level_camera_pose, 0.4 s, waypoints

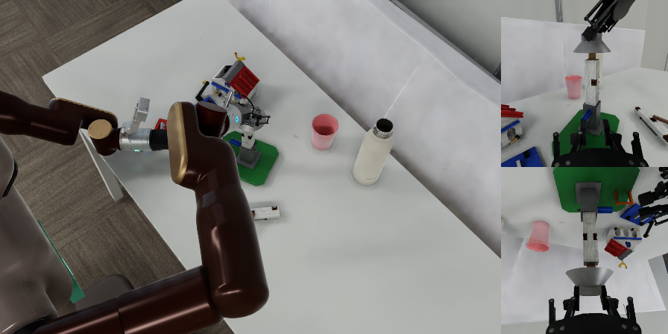R -3 989 698, 30 72 63, -91 0 42, 31. L -107 1123 706, 100 0 -2, -2 1 -100, 25. Camera 1218, 0 87 49, 100 0 0
R499747425530572563409500542031 L473781427600500498498501400025

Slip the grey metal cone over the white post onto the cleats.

R499751425530572563409501542000 L473781427600500498498501400026
